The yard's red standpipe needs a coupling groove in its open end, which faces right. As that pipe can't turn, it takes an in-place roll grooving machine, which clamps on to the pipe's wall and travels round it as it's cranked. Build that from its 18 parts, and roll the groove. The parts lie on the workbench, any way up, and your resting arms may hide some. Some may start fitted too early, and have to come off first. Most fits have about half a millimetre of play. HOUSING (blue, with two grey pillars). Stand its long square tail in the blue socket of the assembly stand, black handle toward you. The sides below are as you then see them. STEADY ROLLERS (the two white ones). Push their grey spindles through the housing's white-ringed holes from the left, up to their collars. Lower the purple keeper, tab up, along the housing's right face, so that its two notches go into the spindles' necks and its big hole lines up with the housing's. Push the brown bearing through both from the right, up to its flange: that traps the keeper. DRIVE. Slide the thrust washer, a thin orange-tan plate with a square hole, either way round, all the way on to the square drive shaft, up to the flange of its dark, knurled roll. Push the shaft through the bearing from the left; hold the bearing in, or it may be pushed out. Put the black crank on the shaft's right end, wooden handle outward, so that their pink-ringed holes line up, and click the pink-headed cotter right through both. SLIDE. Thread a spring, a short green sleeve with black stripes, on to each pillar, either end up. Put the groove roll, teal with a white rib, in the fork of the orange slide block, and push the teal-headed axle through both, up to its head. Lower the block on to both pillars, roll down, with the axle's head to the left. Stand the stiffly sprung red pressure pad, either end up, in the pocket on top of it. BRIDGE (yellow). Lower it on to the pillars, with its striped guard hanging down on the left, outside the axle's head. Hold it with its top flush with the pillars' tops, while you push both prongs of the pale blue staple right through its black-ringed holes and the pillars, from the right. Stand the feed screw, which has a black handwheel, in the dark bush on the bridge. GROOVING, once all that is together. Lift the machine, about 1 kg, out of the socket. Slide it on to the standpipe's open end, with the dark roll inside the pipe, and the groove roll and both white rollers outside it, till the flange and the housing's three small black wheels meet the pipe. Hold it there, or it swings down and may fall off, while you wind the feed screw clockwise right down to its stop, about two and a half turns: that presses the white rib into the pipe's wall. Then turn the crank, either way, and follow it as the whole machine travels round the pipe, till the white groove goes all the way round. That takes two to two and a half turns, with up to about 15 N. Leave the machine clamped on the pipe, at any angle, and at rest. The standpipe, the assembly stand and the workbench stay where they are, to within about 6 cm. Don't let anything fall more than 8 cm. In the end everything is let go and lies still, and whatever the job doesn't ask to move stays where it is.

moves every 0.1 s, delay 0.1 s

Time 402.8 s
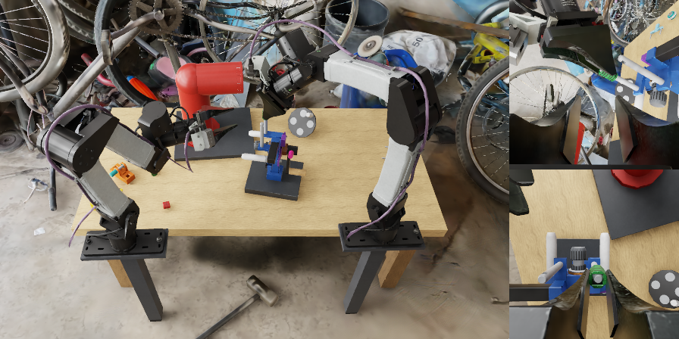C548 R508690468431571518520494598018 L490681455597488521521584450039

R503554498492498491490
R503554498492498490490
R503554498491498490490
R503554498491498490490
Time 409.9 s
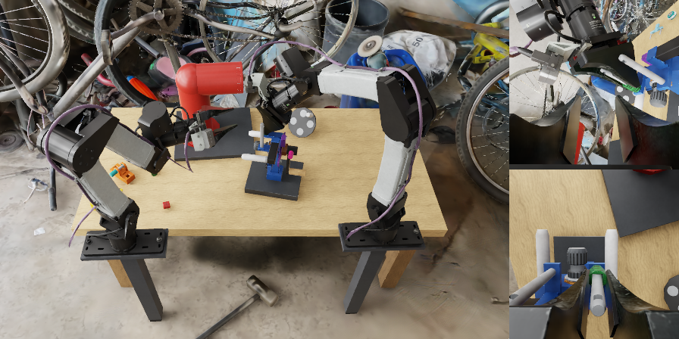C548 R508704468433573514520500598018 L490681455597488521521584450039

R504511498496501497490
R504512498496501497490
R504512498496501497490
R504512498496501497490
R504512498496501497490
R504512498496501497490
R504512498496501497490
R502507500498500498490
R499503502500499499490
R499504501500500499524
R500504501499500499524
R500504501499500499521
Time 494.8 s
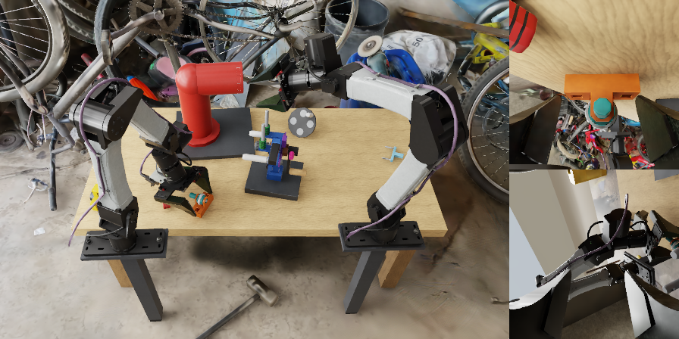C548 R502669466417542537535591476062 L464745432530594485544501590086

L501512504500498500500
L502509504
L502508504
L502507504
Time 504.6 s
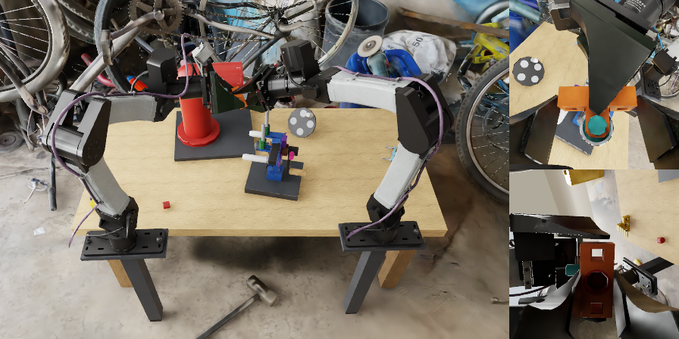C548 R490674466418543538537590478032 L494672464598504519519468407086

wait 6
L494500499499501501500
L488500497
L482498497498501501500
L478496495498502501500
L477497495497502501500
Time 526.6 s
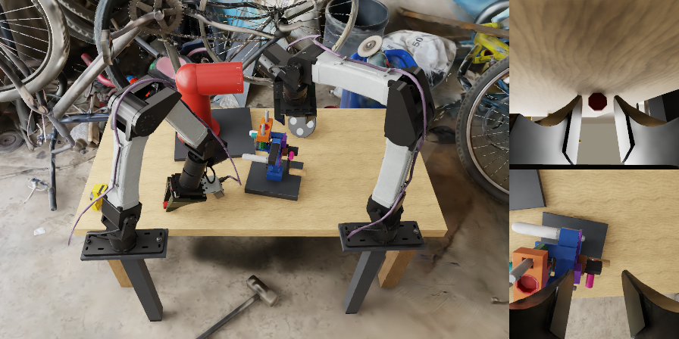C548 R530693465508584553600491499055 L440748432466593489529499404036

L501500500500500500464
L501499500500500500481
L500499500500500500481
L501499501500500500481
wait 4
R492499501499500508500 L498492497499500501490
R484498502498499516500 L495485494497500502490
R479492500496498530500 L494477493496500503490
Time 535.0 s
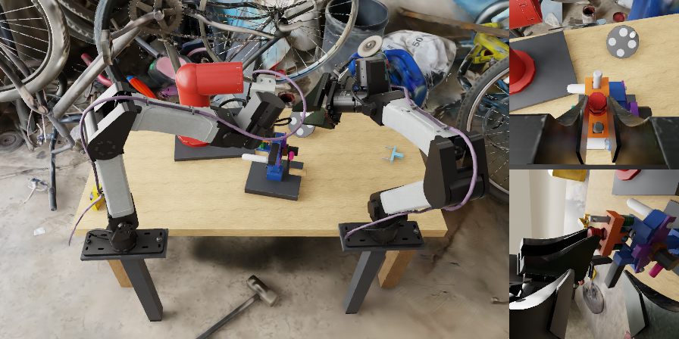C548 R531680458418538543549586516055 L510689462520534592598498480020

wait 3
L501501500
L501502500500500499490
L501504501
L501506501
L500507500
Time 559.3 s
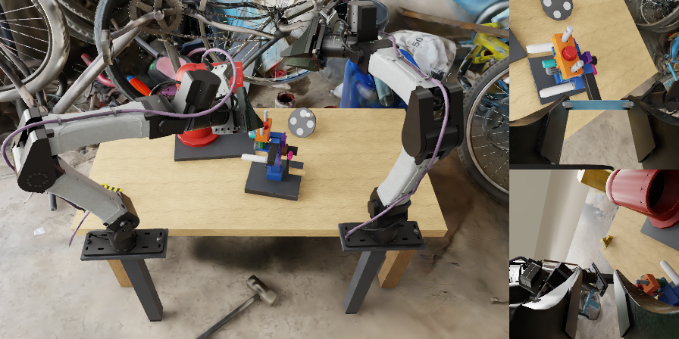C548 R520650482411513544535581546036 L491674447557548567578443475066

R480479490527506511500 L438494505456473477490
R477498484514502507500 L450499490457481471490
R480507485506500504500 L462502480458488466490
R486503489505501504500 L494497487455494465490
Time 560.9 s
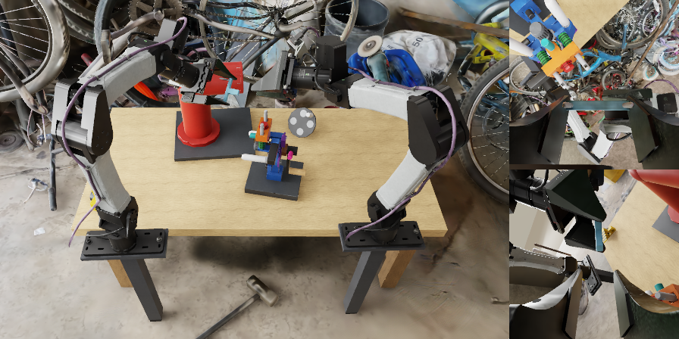C548 R501667466406517530531581550036 L487673471568567529528440575065

R494492506505505505500 L505493496495501496490
R497490507505505506500 L504494497496501497490
R498490507505505505500 L503497498497501498490
R497490506505504505500 L501499499
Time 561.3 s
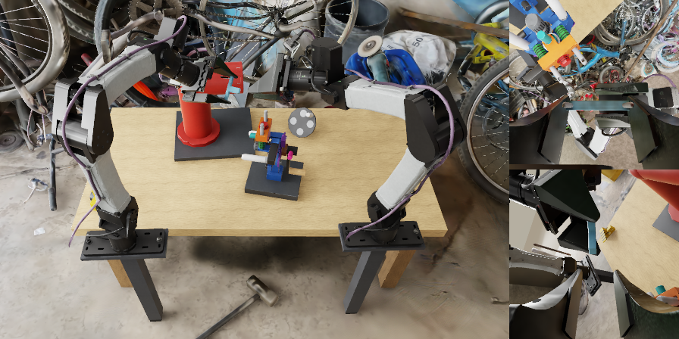C548 R500668466406517531531581550036 L488671470571566526527441576065

R498490506505504505500
R498491505505503505500
R498491504505502505500
R498490502505502504500
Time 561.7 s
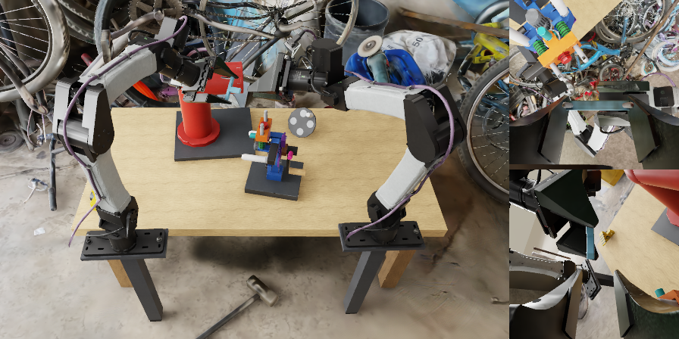C548 R500668467407515534531581550036 L488671470571566525527442577065

R498491501504501503500
R499494500503500502500
R501496500
hold
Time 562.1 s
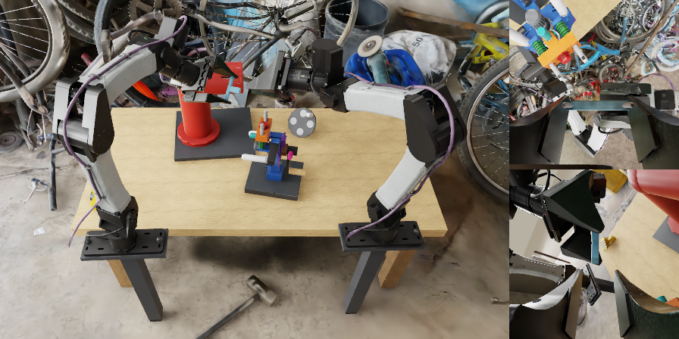C548 R499665468407511535529580553036 L488671470571566525527442577065

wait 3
R497501500499500499500
R494502500498501499500
R489501501
R485501501499501500500
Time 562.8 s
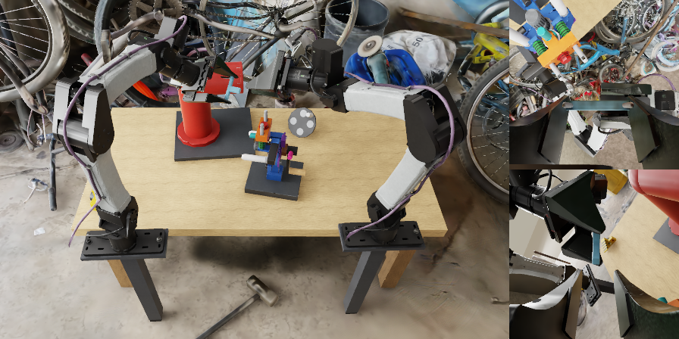C548 R498665467407511535529580553036 L488671470571566525527442577065

R483502503
R483500505
R483496506
R483493507502501502500
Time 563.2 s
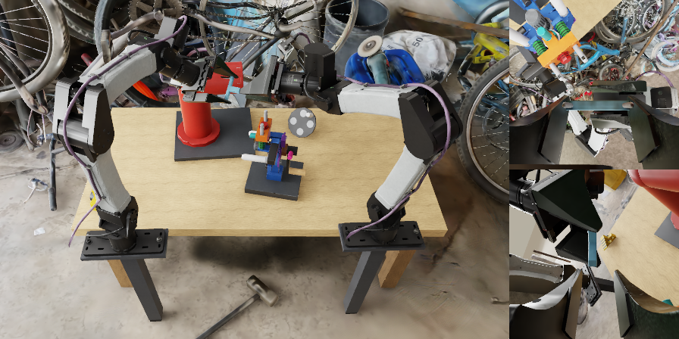C548 R494670466407514534531581550036 L488671470571566525527442577065

R483491507502501502500
R482490506503501503500
R483491505502501502500
R485492504
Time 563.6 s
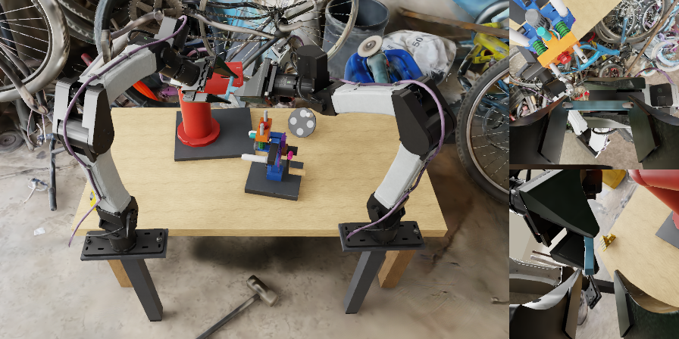C548 R490671466407514534531581550036 L488671470571566525527442577065

R489490505
R492488506502501502500
R493487506503500502500
R493488505502500502500
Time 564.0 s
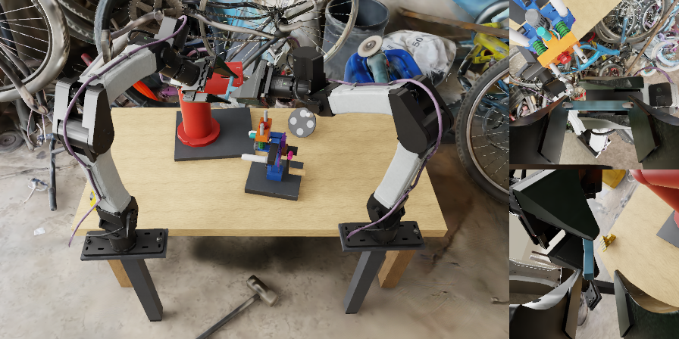C548 R489671467407514534531581550036 L488671470571566525527442577065

R494489505
R494490504
R495491503
R497495501
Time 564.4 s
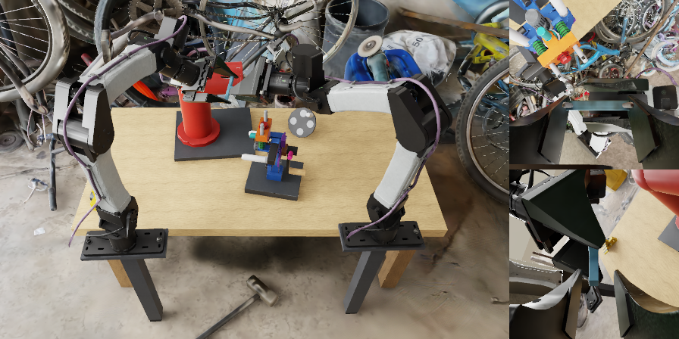C548 R488669468407513534530580551036 L488671470571566525527442577065

R498499501
hold
R500500501500500500464
R500499500501500500464
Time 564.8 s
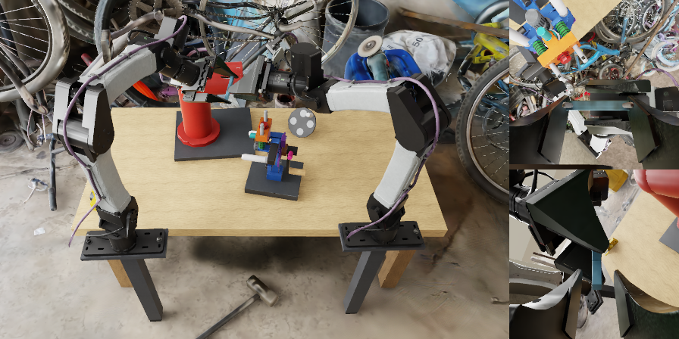C548 R488669468407513534530580551019 L488671470571566525527442577065

R500498500501500501481
R500499500501500500492
R500499500501500500492
R500499500501500500492
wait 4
L500500500500500500522
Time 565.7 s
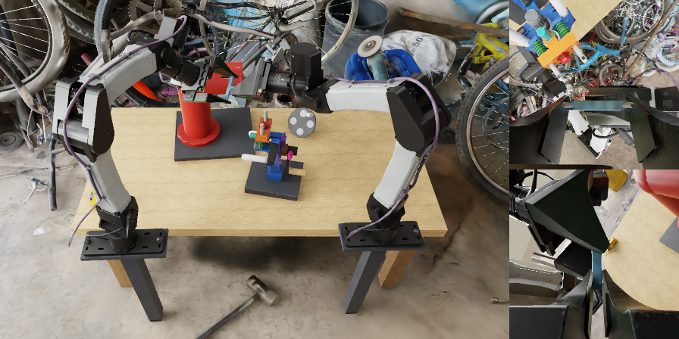C548 R488669468407513534530580551009 L488671470571566525527442577066

L500500500500500500522
L500500500500500500520
L500500500
hold
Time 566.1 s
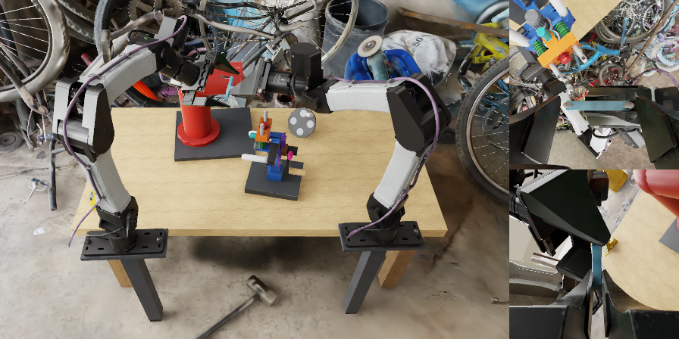C548 R487669468407513535530580551009 L488671470571566525527442577086

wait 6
L495500497499501501500
L490499493498502501500
L484496492497502501500
L481494490497502501500
L481491488497502500500
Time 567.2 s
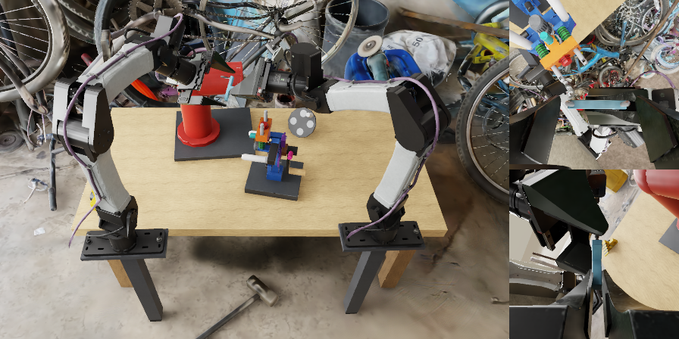C548 R487669468407513535530580552009 L483671472569567526527442577086

L481489487497503500500
L479491487498501502500
L476493488500500505500
L465503486500497510500
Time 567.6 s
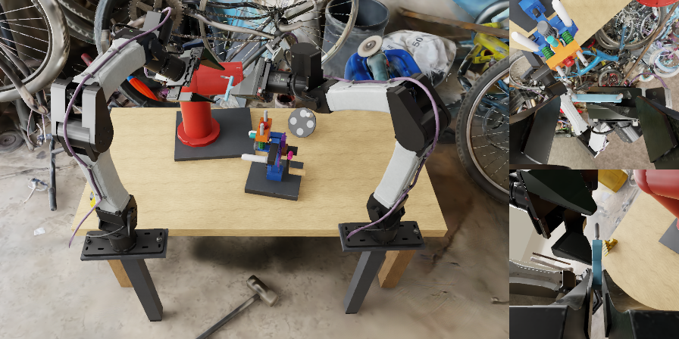C548 R487669468407513535530580552009 L475670472566570527527444578086

L454509485501494514500
L438519485502491519500
L428532483501490523500
L425547480497490524500
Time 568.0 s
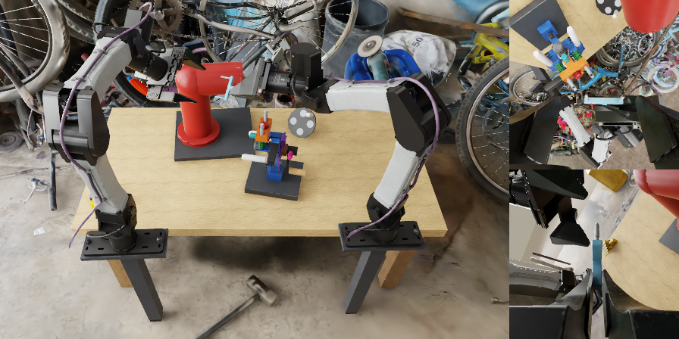C548 R487669468407513535530580552009 L459672473553576537526443578086

L425555479494491524500
R500500499499500500492 L428559476493493523500
R500501497498499500492 L431559474492494523500
R506494494495497503492 L434559468491496521500
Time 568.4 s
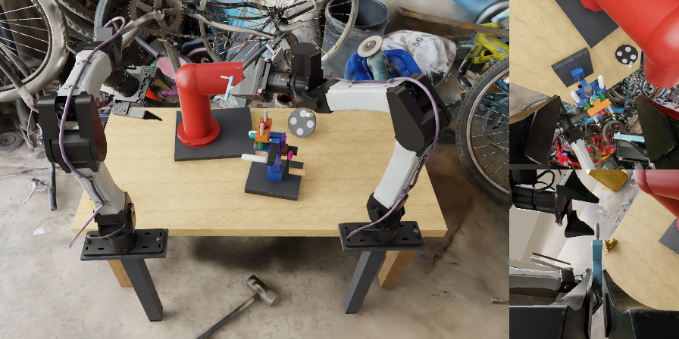C548 R487669468407513534530580552009 L433691468528589536526457586086

R511487491491494505492 L435558467490497521500
R533482486485491510492 L434557463489498520500
R554477482480488515492 L435555460487499519500
R573491478477488516492 L436554455484499517500
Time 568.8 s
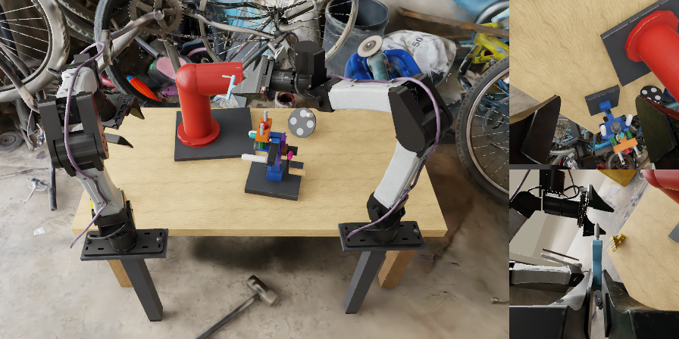C548 R494665467405508529521586546009 L414706460512595528526469592086

R577509471475486514492 L438554451481500515500
R568529468476485510492 L443552450479500512500
R560538469478485507492 L449549451479500509500
R550540470481487505492 L463543459483501506500
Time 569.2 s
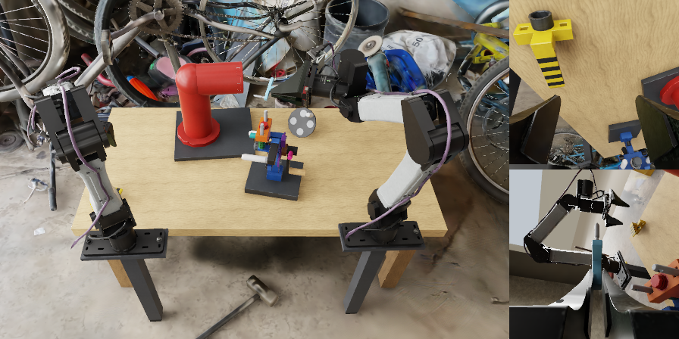C548 R520671463403500522506596526009 L392721447499599511522489597086

R545541471483489504492 L476540466486501503500
R533544476482492503492 L494532473489502500500
R524548481480495502492 L506526477490502497500
R508537486482497500492 L510517481492502497500
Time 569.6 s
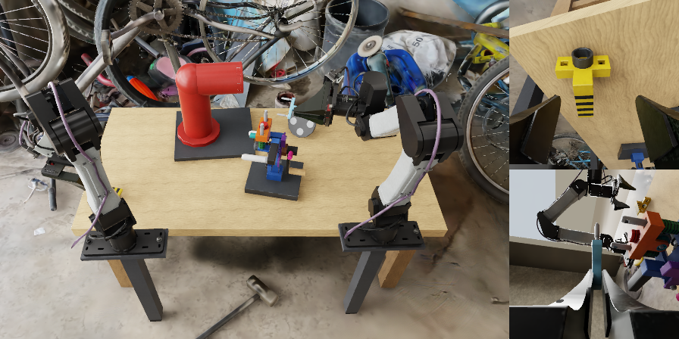C548 R530683458402500518502599512009 L387729443497600505522496597086

R497525490484498500492 L510512483493501497500
R495514493488499500492 L509509483494501498500
R497514494489499499492 L510509483494501498500
R499514495489500499492 L510509483493501498500
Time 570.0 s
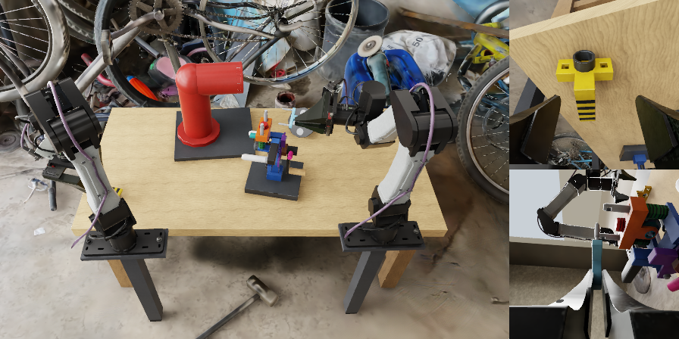C548 R529684457401500516501600509009 L387730443497600505522496597086

R500513496490501499492 L510508483493501498500
R501513496490501499492 L508505486495501498500
R501513496490501499492 L506503490496500498500
R501513496490501499491 L505501493497500498500
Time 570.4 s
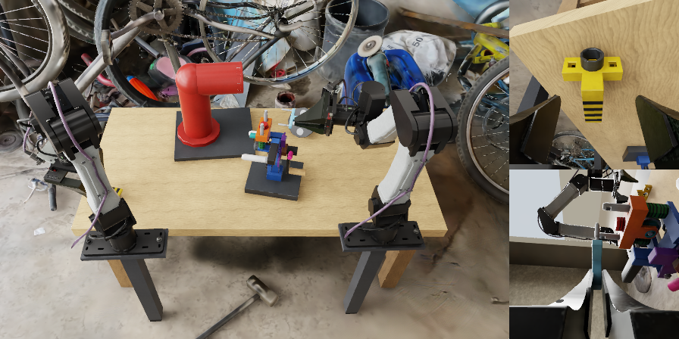C548 R529685457401500516501600508010 L388732440498600501523499597086

R500511498491500499491 L504500495
R500507499494500499491 L504500496
R500504500496500500491 L503500497
R500502499 L502500498
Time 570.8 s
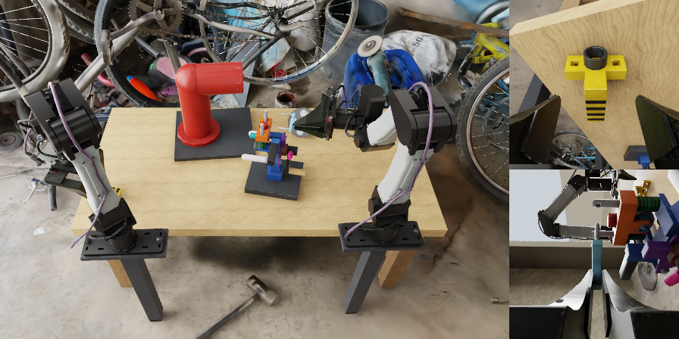C548 R529688456401502516502600501010 L389732439499600500523501597086

L501500499
hold
hold
hold
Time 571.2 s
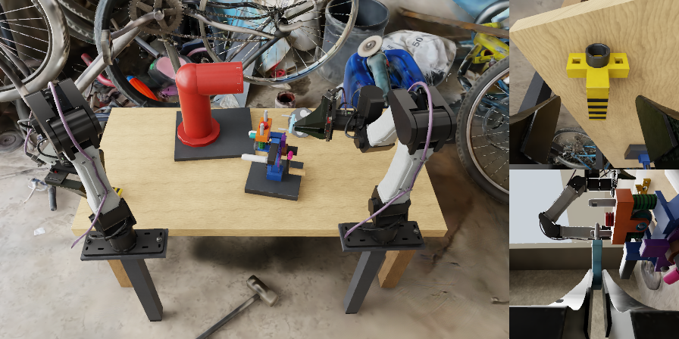C548 R529688456401502516502600499010 L389732438499600499523501597086

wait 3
L498502504502500501500
L496505507503500502500
L496511507504500502500
L496516506504500502500
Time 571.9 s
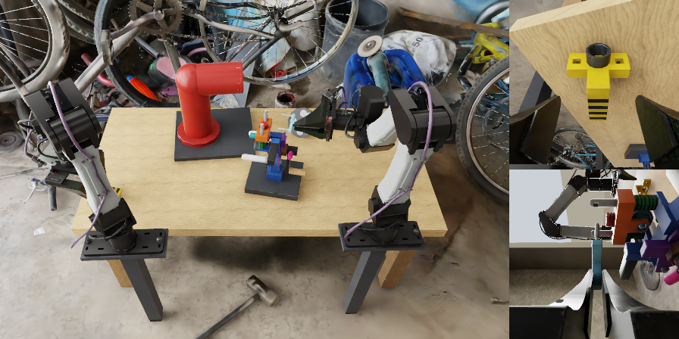C548 R529688456401502516502600500010 L389733438499600499523501597086

L497517505503500502500
L497514506503500502500
L495511507504500502500
L495510507504500502500
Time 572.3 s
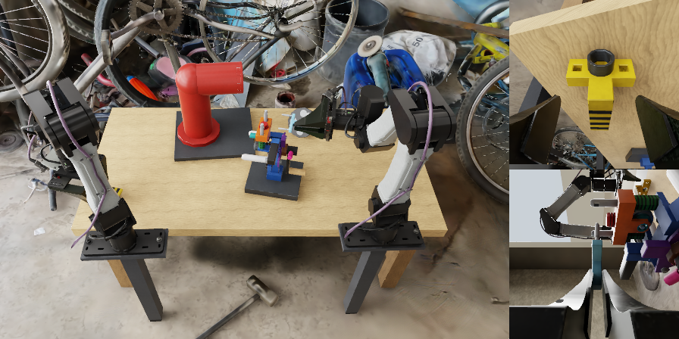C548 R529688456401502516502600501010 L390737438500600498523502597086

L495511507504500502500
L496511507504500502500
L496511507504500502500
L495511507504500502500
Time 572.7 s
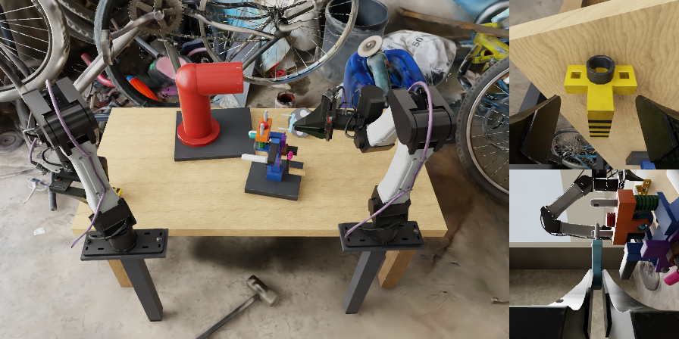C548 R529688456401502516502600501010 L390740438500600498523502597086

L495511507504500502500
L496511507504500502500
L496510506504500502500
L496510506504500502500
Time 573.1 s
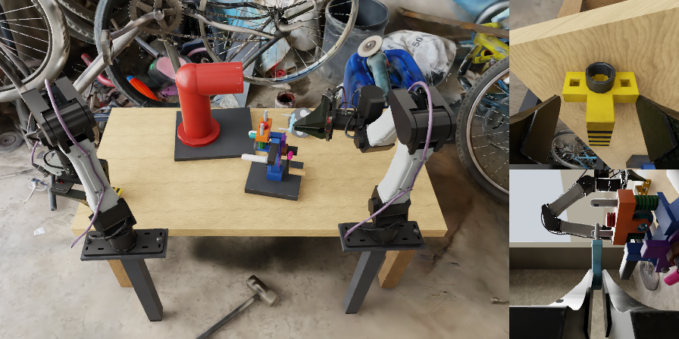C548 R529688456401502516502600501010 L390743438500600498523502597086

L496511506503500502500
L496511506503500502500
L497510505
L498508503502500501500
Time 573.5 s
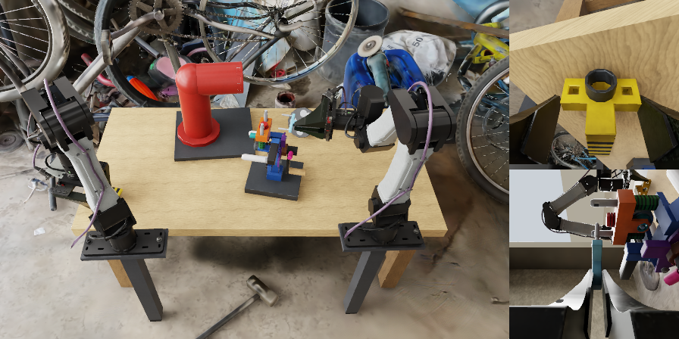C548 R529688456401502516502600501010 L390745438500600498523502597086

L498506504
L497504504
L497503505503500502500
L496502505503500502500
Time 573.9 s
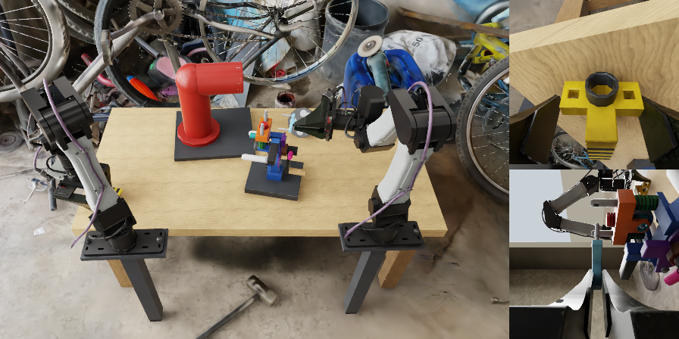C548 R529688456401502516502600501010 L390746437501600497523503597086

L497502505503500502500
L497502505503500502500
L497502504
L498501503
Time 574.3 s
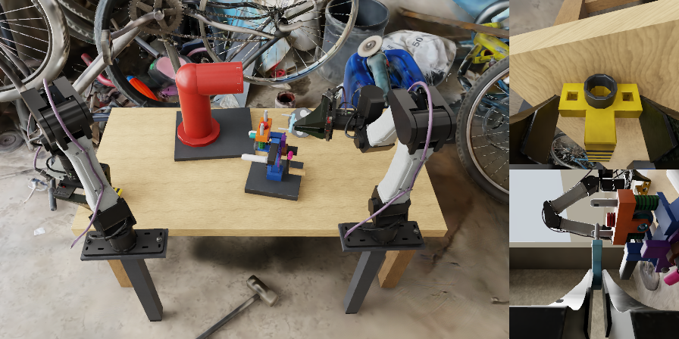C548 R529688456401502516502600501010 L390747438500600498523502597086

L498500503
L499500502
hold
hold
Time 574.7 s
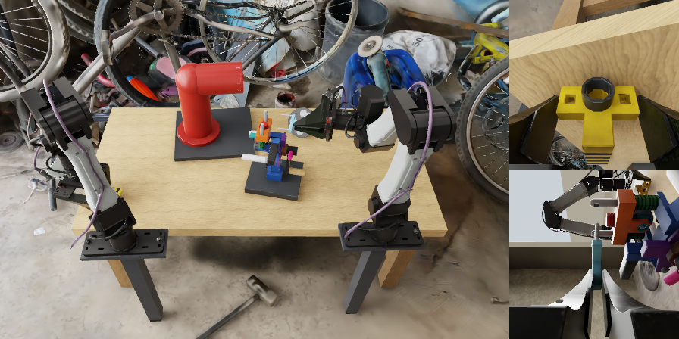C548 R529688456401502516502600501010 L389747438499600499523501597086

hold
hold
L500499500500500500460
L500499500500500500460
L500499500500500500460
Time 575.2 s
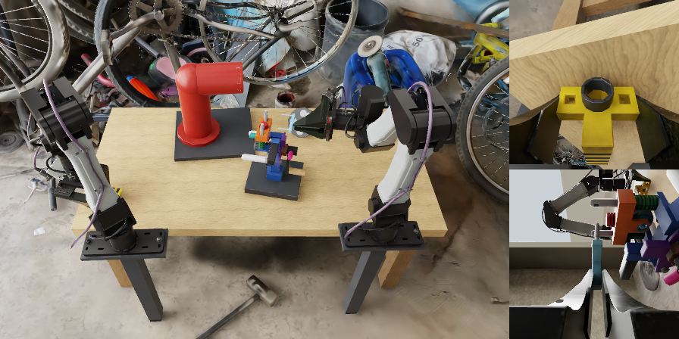C548 R529688456401502516502600501010 L389747439499600500523501597078

L500499500500500500460
L500499500500500500460
L500499500
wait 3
L504493495498500498490
L507487491496500497490
L506480495498501497490
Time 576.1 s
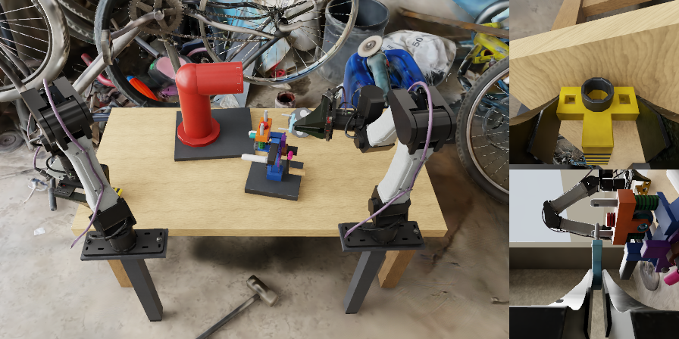C548 R529688456401502516502600501010 L390746437500600498523502597078

L502474501501501499490
L504470521511507502490
L509470537520513503490
L528466551531523502490
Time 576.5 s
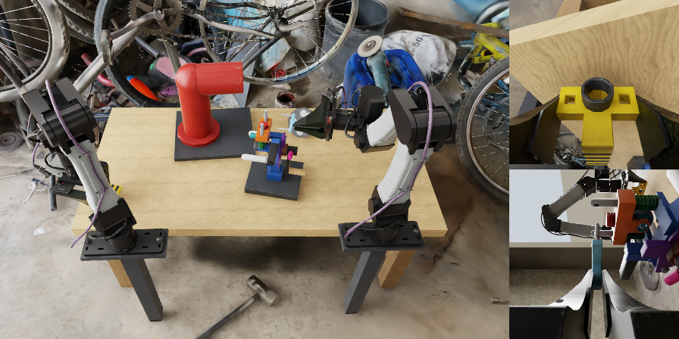C548 R529688456401502516502600501010 L391741440498600503526497596078

L545463561538531501490
L560459561543537500490
L568456561545541499490
L571452557547543498490
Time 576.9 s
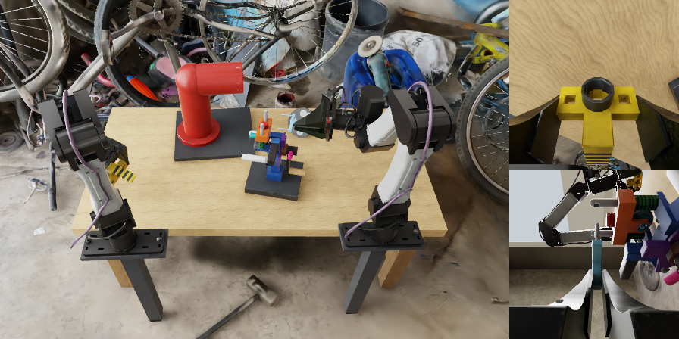C548 R529688456401502516502600501010 L408731454505593537557467575078

L574449555547544497490
L577444549548545496490
L580439545548546496490
L584436537549546494490
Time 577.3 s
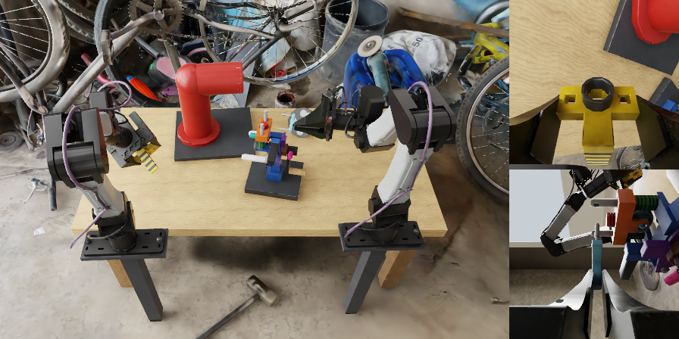C548 R529688456401502516502600501010 L431720465531573561579444527078

L586433530549546493490
L584432520547545492490
L581431514546544492490
L580430506546544491490
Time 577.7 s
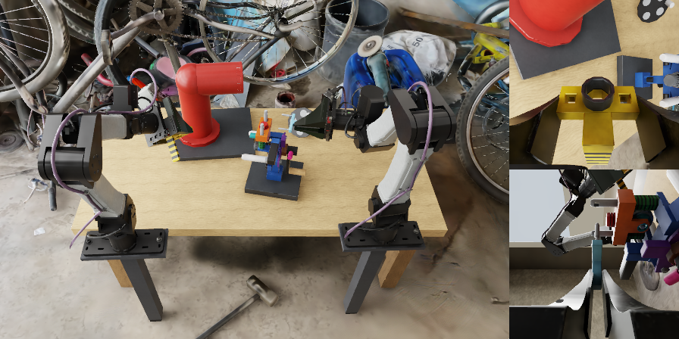C548 R529688456401502516502600501010 L456707470564547561573439470078

L581427502547545489490
L582420498550546487490
L581417494552547485490
L577422487551547485490
